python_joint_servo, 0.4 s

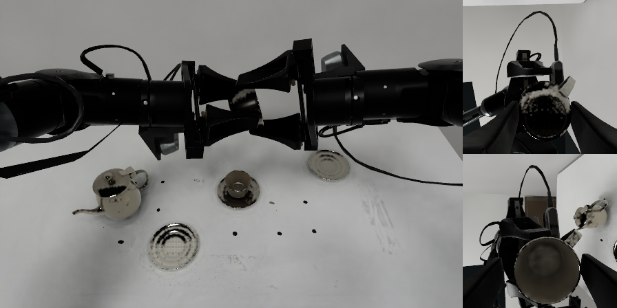R joints 12 108 -80 88 61 -25, 402 -32 293, 24 94 -22, 4 -24 -97, 76. L joints -16 112 -86 -89 63 -66, 403 -21 292, 13 -98 -16, 99 12 8, 53. Camera 86 -3 538, 68 0 -73, -2 -100 -2
right.servo_j([0.214, 1.883, -1.392, 1.534, 1.061, -0.442])
right.gripper.move(0.076)
left.servo_j([-0.271, 1.958, -1.505, -1.546, 1.101, -1.146])
left.gripper.move(0.053)

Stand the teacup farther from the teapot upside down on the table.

right.servo_j([0.124, 1.856, -1.378, 1.495, 1.146, -0.430])
right.gripper.move(0.077)
left.servo_j([-0.291, 1.914, -1.458, -1.424, 1.069, -1.079])
left.gripper.move(0.034)
